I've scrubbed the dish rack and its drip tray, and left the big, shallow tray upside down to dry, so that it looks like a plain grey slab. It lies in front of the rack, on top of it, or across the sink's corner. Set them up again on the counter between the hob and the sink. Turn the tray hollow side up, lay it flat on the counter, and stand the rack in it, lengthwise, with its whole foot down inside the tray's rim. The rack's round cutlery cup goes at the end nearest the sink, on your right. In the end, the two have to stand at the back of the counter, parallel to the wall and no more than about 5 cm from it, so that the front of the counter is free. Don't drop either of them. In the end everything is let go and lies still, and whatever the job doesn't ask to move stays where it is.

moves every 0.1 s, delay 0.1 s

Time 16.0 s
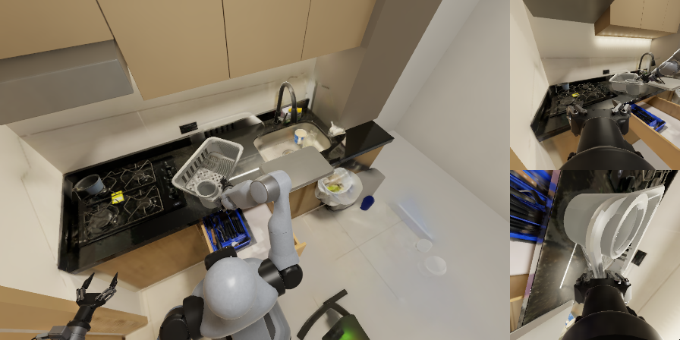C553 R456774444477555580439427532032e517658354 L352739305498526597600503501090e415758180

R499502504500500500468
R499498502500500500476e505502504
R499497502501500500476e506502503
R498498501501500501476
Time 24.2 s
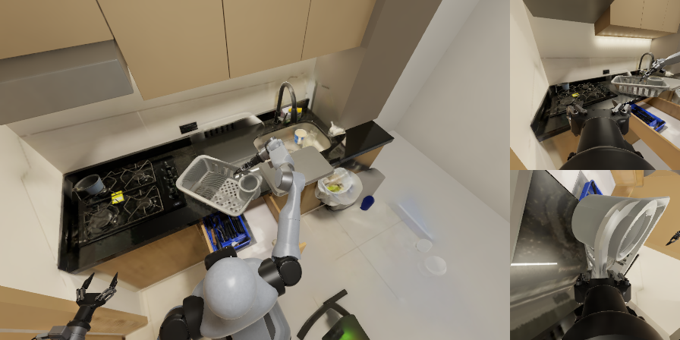C553 R472774451420555478471431434048e541697384 L352739305498526597600503501090e416756179

R523482508 Le505479491
R527478510 Le507471489
R519485508 L499503499
R515484508500505502500e519496495
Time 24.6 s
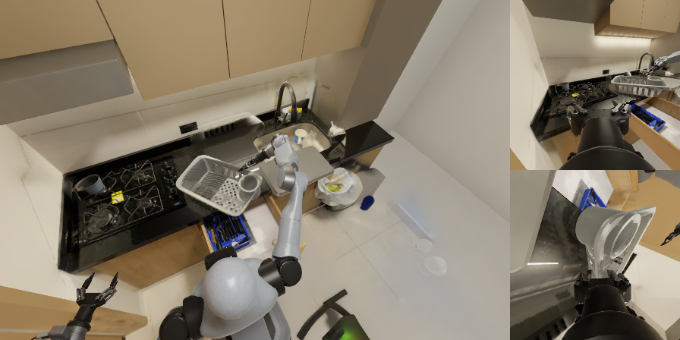C553 R481767454420555479470431434048e546696382 L352739305498527596600503501090e417751177

R516479506499508503500e527491491 Le506475492
R513473506498512506500 Le507469491
R505474503498515507500 L499503499
R502477500497516508500
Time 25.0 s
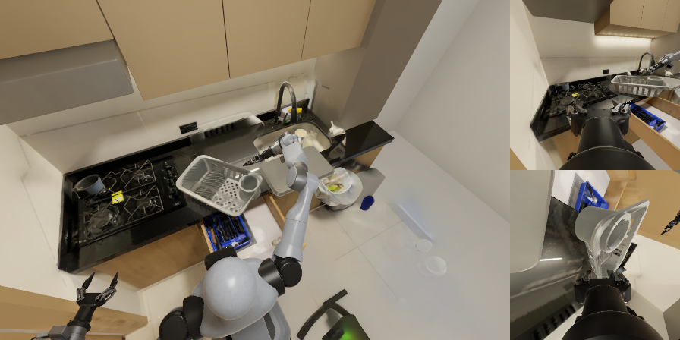C553 R487758458414550493463428441048e556691377 L352739306498527596600503501090e418746176

R501477497496517509500 Le505480495
R501480497495516509500 Le505476494
R502481496495515510500e520481476
R503483497494514510500e514484480
